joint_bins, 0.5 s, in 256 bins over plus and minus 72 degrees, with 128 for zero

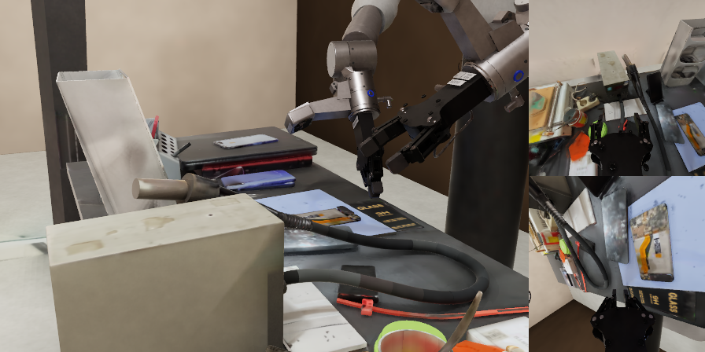R joints -2 34 -51 -96 100 27 -31, 218 -11 73, 9 59 -80, -22 -77 -60, 16. L joints 36 14 3 -120 -8 28 1, 365 236 213, 81 -10 -57, -14 -99 -2, 70. Camera 709 778 384, -33 -90 -30, -94 34 0

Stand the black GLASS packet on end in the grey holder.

130 120 118 137 112 131 140 56 128 128 128 128 128 128 128 255
